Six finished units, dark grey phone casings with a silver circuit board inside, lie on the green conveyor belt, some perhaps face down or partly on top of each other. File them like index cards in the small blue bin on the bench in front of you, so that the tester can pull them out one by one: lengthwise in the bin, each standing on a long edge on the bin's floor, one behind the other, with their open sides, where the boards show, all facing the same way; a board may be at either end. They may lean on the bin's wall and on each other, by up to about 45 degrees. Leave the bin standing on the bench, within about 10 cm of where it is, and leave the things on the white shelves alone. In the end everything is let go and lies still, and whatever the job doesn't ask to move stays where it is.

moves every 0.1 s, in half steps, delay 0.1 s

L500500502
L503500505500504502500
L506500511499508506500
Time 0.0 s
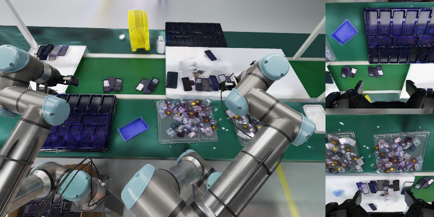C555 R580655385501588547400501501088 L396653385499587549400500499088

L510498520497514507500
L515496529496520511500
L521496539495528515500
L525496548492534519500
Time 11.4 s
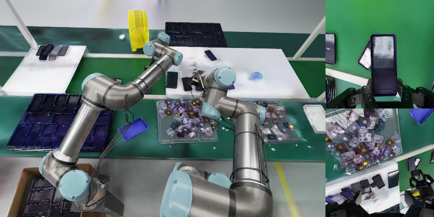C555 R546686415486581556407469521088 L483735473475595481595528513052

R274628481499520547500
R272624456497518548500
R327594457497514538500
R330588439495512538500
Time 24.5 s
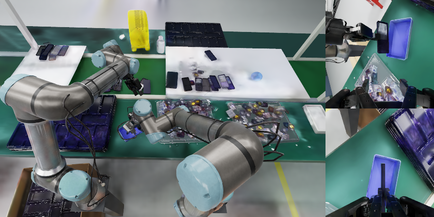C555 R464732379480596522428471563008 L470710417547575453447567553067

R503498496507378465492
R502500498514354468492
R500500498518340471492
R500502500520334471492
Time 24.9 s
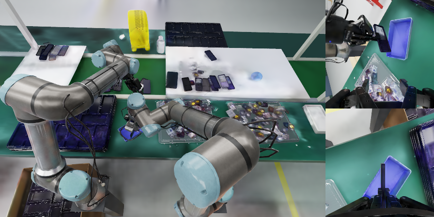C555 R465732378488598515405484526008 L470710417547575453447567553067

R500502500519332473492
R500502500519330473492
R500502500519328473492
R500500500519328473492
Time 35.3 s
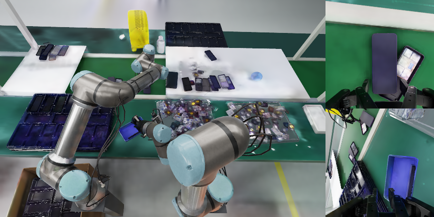C555 R462729380447567552547574453027 L473757487490599505401491491067

hold
L500498500500500500483
L500498502500500500483
L500492502502500500483
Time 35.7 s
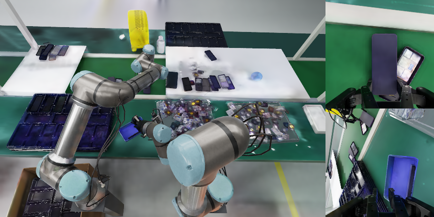C555 R462729380447567552548574453027 L473758487491599504401491491052

L500488502
L500472500
L500454500
L502436500496510491490
L504422501492520480490
L504416501487530471490
L504414501486536465490
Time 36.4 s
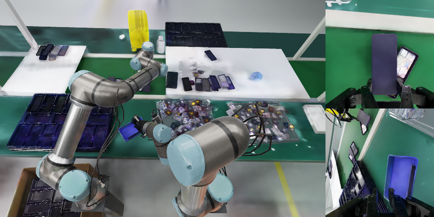C555 R462729380447567552548574453027 L473752487494600503400494495052

L504418499485540462490
L504420499485542460490
L504426499484542458490
L504432499484544458490
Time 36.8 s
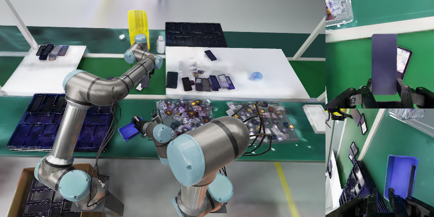C555 R462729380447567552548574453027 L474742487509600496401509511052

L502452498488532469490
L502470500492522478490
L502482500496512487490
L500492500499506494490
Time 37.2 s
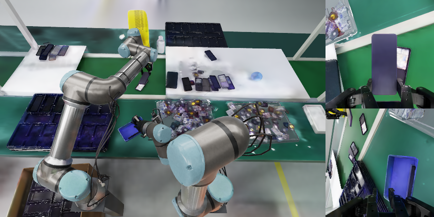C555 R462729380447567552548574453027 L474736487521597488406524524052

hold
hold
hold
hold
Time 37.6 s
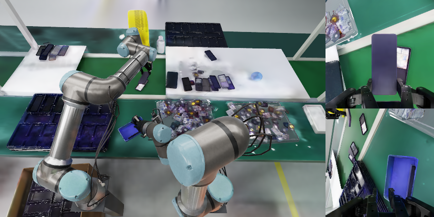C555 R462729380447567552548574453027 L474735487523596487407526526052

hold
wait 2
L501498496498502500490
L502496480496504497490
L502496456495510495490
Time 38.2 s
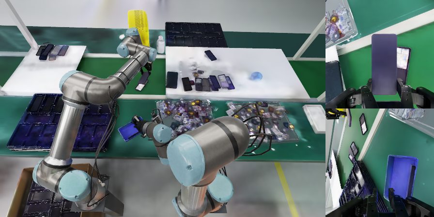C555 R462729380447567552548574453027 L474735486523596487407526526052

L504496425492516490490
L505496391490522486490
L503498358487528481490
L501498327486532477490
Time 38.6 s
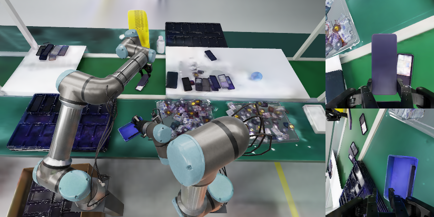C555 R462729380447567552548574453027 L474735479525595483409530530052

L496498298485534473490
L490500274484536468490
L484500255484536466490
L478502241484536464490
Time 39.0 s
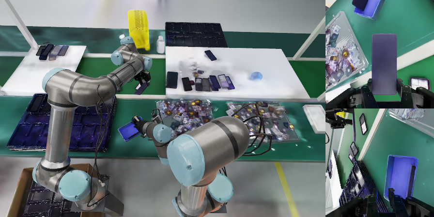C555 R462729380447567552548574453027 L474735456532591473418541540052

L482502299487528473490
L478504296489526473490
L476506296489524473490
L472508287489524471490
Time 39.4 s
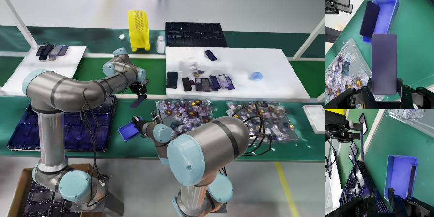C555 R462729380447567552548574453027 L471735429539584463430553547052

L470508286491522472490
L471508303493520474490
L475506334494516477490
L481506376495512483490
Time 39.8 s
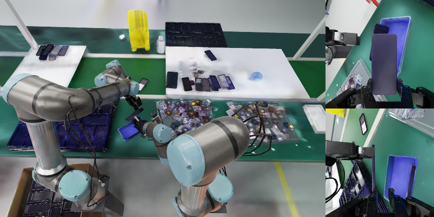C555 R462729380447567552548574453027 L468736404545578456441563551052

L489504420496508489490
L495502454497504493490
L498500477
L500500490
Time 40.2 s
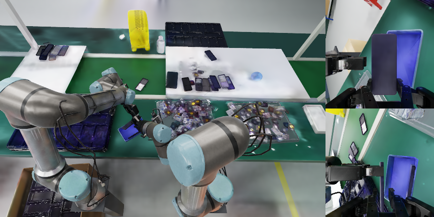C555 R462729380447567552548574453027 L466736392547575453446567552052

L501500494
hold
hold
hold
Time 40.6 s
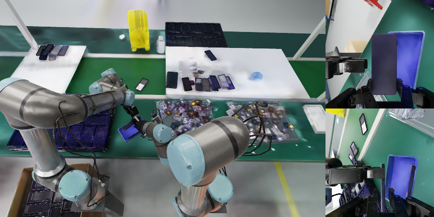C555 R462729380447567552548574453027 L466736391548574453447567552052

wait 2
R498502502
R495506503
R493508505
R493510505
R493510505
R495508505
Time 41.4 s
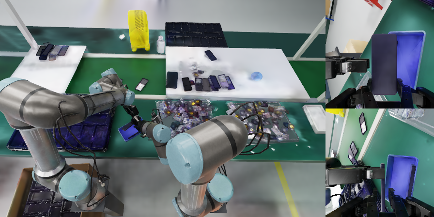C555 R462730381447567552548574453027 L466736391548574453447567552052

R495506505
R495506505
R495506505
R493506505
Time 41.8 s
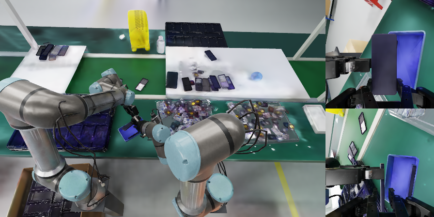C555 R461731381447567552548574453027 L466736391548574453447567552052

R493504505
R493504505
R495504505
R495504505
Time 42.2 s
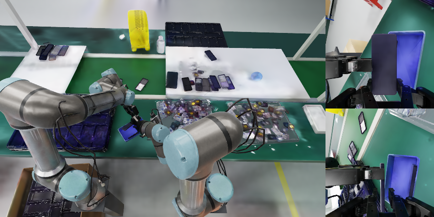C555 R460731382447567552548574453027 L466736391548574453447567552052

R495504505
R495504505
R495504505
R495504505
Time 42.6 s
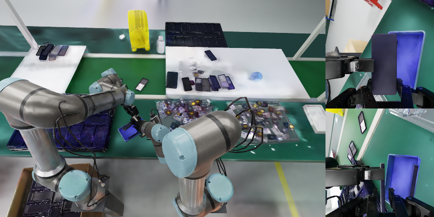C555 R460732382447567552548574453027 L466736391548574453447567552052

R495504505
R497502504
hold
R498502502502500500474
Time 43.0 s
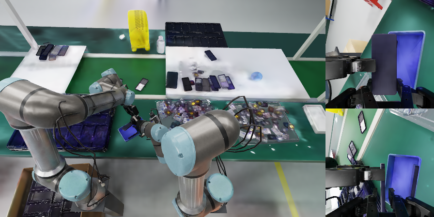C555 R459732383447567552548574453027 L466736391548574453447567552052

R498500502502500500474
R498500502502500500474
hold
R500500500500500500482
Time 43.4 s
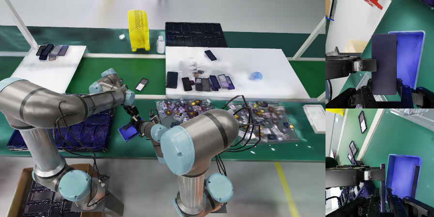C555 R459733383447567552547574453014 L466736391548574453447567552052

R500500500500500500492
R500500500500500500492 L500500500500500500515
R500500500500500500492 L500498502500500500515
L500498502500500500515
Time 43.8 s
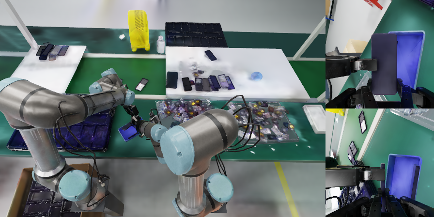C555 R459733383447567553547575453009 L466736391548574453447567552052

L500498502500500500515
L500498502500500500509
hold
hold
